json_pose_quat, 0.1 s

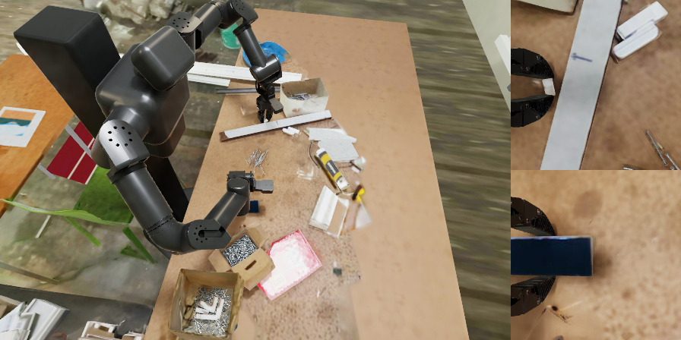R 273 -58 12, 1 0 -100, 26 -97 0, 60. L 252 468 15, 0 0 -100, -72 -70 0, 25. Camera 448 -538 1126, -13 52 -85, 97 24 0
{"right": {"position": [0.273, -0.058, 0.012], "rotation": [0.001, -0.992, -0.130, -0.003], "gripper": 0.060}, "left": {"position": [0.252, 0.468, 0.015], "rotation": [0.001, -0.921, 0.389, -0.002], "gripper": 0.025}}

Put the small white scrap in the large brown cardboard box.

{"right": {"position": [0.274, -0.058, 0.014], "rotation": [0.002, -0.992, -0.130, -0.004], "gripper": 0.019}, "left": {"position": [0.253, 0.467, 0.017], "rotation": [0.002, -0.921, 0.389, -0.003], "gripper": 0.000}}
